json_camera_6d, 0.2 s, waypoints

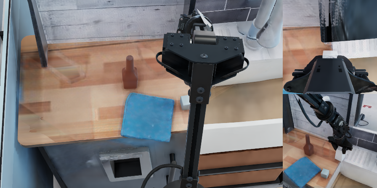R 103 -96 974, 0 20 98, 100 -4 1, 27. Camera 856, 0 -49 -87
{"arm": {"position": [0.103, -0.096, 0.974], "rotation": [-0.040, -0.980, 0.195, 0.999, -0.040, 0.007], "gripper": 0.027}}

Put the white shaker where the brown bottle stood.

{"arm": {"position": [0.103, -0.096, 0.974], "rotation": [-0.040, -0.980, 0.195, 0.999, -0.040, 0.007], "gripper": 0.000}}
